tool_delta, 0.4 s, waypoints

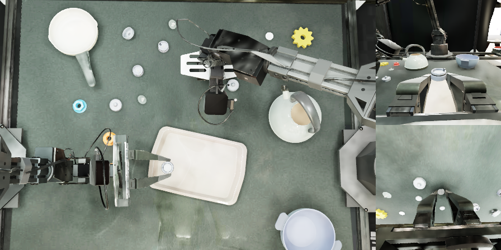R 83 840 223, 0 100 0, -100 0 0, 18. L -26 760 -6, 100 -8 1, 1 0 -100, 24. Camera 856, 3 99 11, 100 -3 0

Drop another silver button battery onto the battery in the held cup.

R530513440500500500482 L500500500500500500491
